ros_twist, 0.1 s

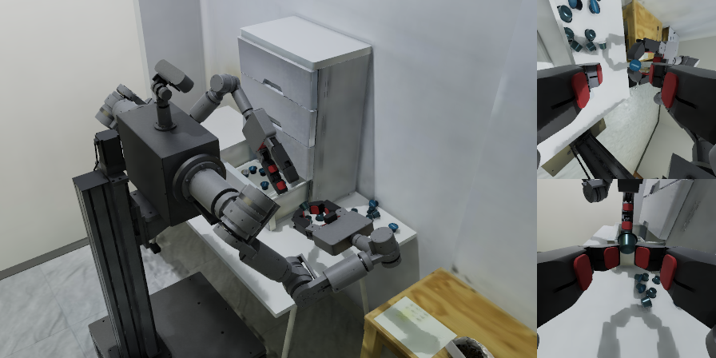R 420 -159 172, 8 97 -25, 99 -5 11, 3. L 422 -57 232, 0 -79 -61, -15 -60 79, 106. Camera -550 -1267 1316, 49 67 -56, 81 -59 0

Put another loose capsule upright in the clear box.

right_twist: {linear: {x: -0.023, y: 0.079, z: -0.017}, angular: {x: 0.03, y: 0.17, z: 0.01}}
right_gripper: {position: 0.000}
left_twist: {linear: {x: -0.004, y: -0.030, z: -0.021}, angular: {x: 0.01, y: 0.03, z: 0.00}}
left_gripper: {position: 0.106}
